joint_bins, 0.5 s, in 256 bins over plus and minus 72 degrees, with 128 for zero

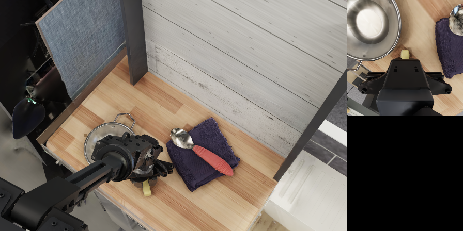R joints 10 11 40 1 36 -37, 256 42 17, 1 0 -100, 71 -71 0, 13. Camera 99 -137 762, 35 26 -90, 60 -80 0

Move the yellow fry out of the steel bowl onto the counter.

128 128 128 128 128 128 255
